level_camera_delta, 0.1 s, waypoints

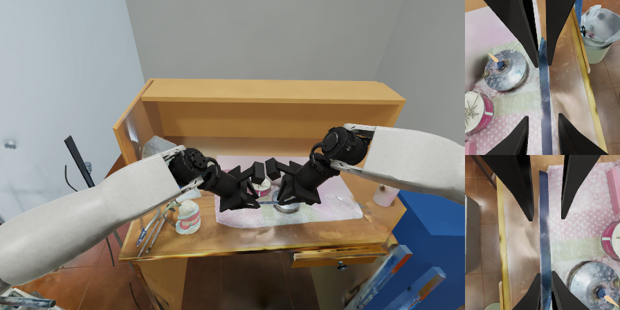R 129 452 397, -47 88 10, 2 -11 99, 9. L 60 458 399, 74 67 12, -3 20 -98, 26. Base. Camera 576, 0 61 79, 100 0 0

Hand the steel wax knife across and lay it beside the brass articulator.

R500500500500500500495 L501499498500498500491 B500500499
